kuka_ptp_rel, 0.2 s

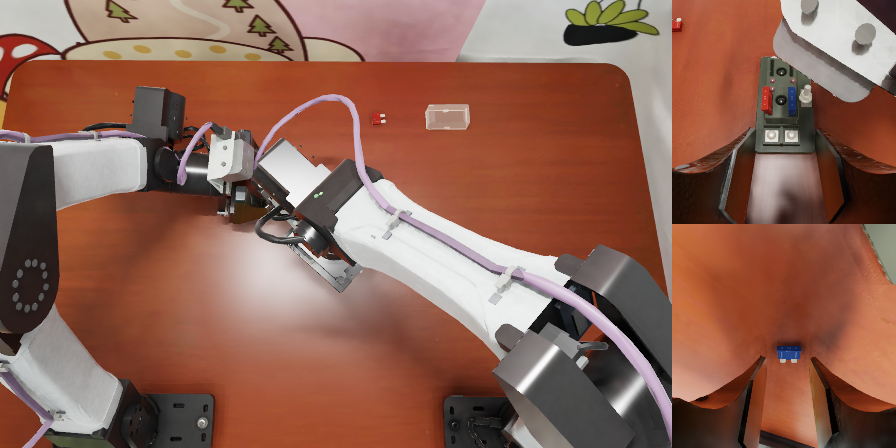R joints 47 107 67 -47 0 -2, 206 -29 20, 3 4 -100, 75 -66 0, 35. L joints -4 117 53 -14 76 76, 314 71 18, -2 -97 -24, -100 1 2, 48. Camera 103 -9 675, 24 0 -97, 1 -100 0

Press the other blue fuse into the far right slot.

R: PTP_REL {A1 0.06, A2 0.42, A3 -0.56, A4 0.58, A5 -0.06, A6 0.07}
R: GRIP(34.4)
L: PTP_REL {A1 -0.10, A2 -0.04, A3 -0.11, A4 0.44, A5 -0.02, A6 -0.39}
L: GRIP(37.5)
